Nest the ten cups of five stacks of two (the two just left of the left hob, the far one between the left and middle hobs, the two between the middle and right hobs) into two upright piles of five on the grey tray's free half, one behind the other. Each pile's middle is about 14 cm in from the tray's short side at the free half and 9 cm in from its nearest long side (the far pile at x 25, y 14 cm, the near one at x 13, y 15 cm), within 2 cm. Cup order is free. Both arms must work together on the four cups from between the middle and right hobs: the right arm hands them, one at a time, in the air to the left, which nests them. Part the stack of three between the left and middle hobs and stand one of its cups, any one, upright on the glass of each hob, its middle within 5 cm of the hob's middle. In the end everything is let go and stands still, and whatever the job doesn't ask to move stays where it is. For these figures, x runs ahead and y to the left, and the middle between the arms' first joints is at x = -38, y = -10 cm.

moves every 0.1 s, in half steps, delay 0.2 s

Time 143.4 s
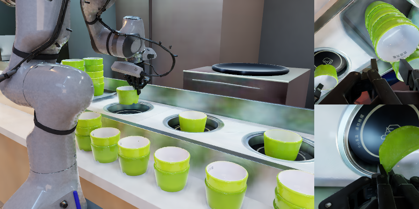C515 R478564549502593537411485543006e447451428 L388512578529592526475481595040e276452486

hold
R503498497
R502498498
hold
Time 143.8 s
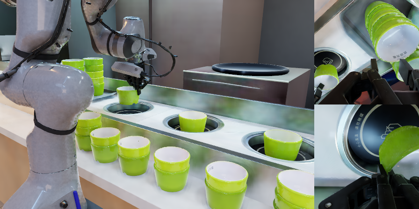C515 R478565549502593537411485543006e447451428 L388512578529592526475481595040e276452486

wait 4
R499518496
R499538496
R499552496502500500494
R499560496
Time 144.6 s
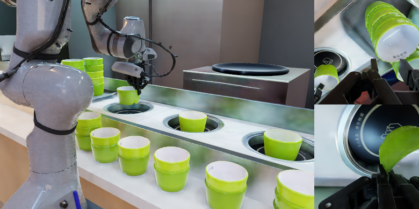C515 R478565550502593537411485544006e447451429 L388512578529592526475481595040e276452486

R497556495
R497540495
R497532495
R499524494
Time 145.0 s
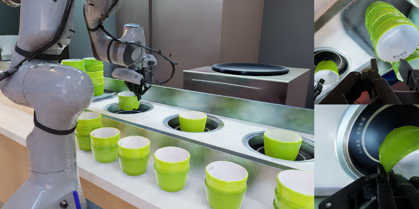C515 R478572550502593537412484544006e449453432 L388512578529592526475481595040e276452486

R499524494
R498526492
R498528492
R496528493
